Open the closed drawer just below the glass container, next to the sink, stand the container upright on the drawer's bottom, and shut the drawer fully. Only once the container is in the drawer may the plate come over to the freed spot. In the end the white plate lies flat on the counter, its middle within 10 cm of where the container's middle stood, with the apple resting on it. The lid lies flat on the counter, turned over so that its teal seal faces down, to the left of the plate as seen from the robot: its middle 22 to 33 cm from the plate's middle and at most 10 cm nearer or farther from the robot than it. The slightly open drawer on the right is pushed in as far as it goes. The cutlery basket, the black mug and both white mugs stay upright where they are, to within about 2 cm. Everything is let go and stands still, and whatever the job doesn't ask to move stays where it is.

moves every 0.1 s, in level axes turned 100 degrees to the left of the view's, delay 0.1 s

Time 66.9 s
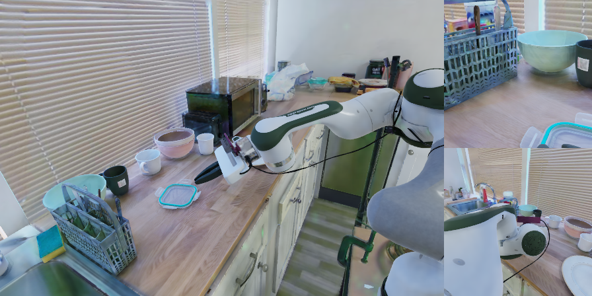C529 R510593400498544590600504501010e458531250

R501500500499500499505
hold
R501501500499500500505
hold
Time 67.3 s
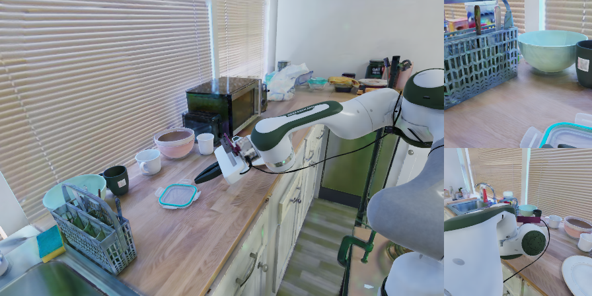C529 R510593400498544590600504501004e458531250

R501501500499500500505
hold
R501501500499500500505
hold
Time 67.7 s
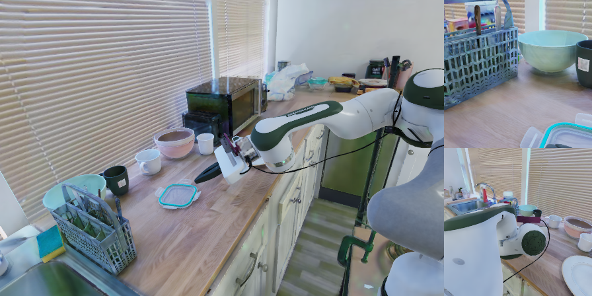C529 R509593400497544590600504501000e458530251

hold
R504505493498508499540
R507508487497516498540
R507513481496523498540
R503516478494524498540
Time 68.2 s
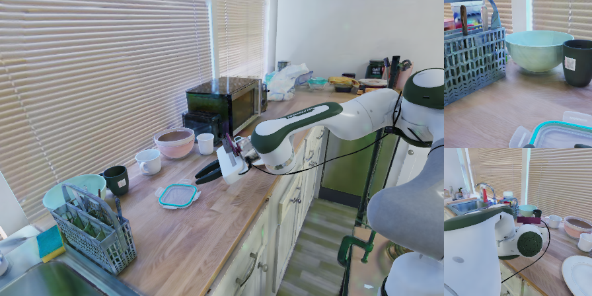C529 R513594398512544589599502485053e458529252

R499514482494518499535
R498516485494513500519
R500517488495510501505
R501518489496509501500
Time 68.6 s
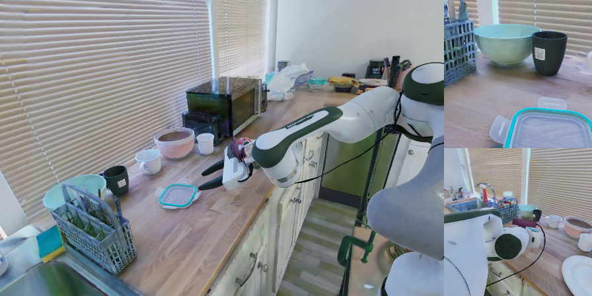C529 R513597395523546586596500473080e458526253

R501517490497507501500
R499516492497506501500
R499515492498506501500
R499514493498506501500
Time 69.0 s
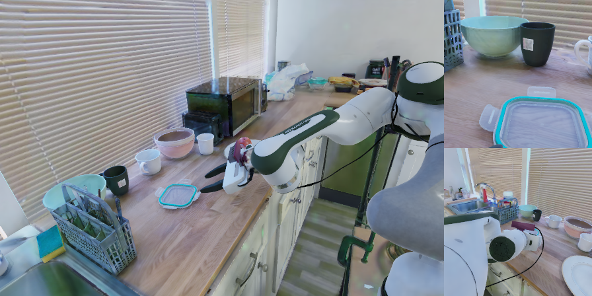C529 R514600393529547584595499468080e459526255

R498513494498506502500
R497510495498504502500
R497508496498503502500
R497506496498502502500
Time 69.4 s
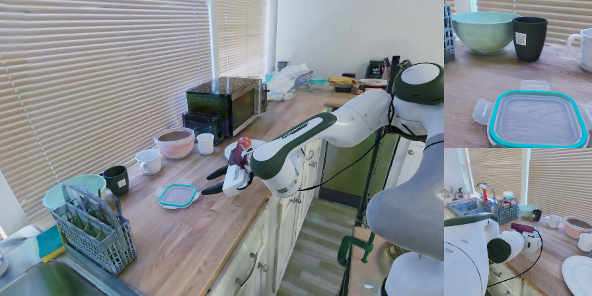C529 R514602392532547582594499465080e460526257

R497506496499502502500
R497506496
R497506496
R496506497
R496505497
R496504498
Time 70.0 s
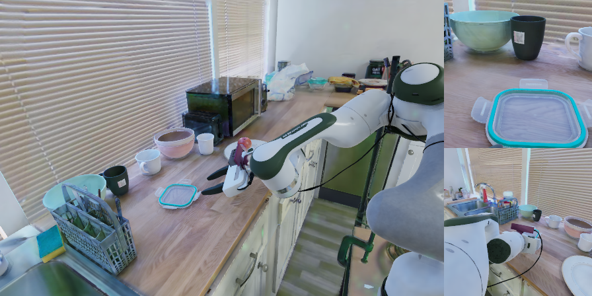C529 R514603392532548582593499464080e460526257

R497504498
R498503498
R498503498
R498503498
R498503498
R498503498
R498502499
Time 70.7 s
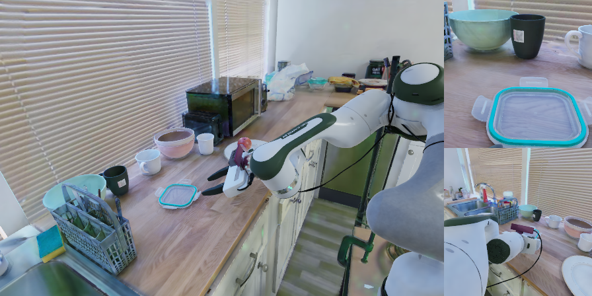C529 R514603392532548582593500463080e460526257

R498501500
hold
hold
hold
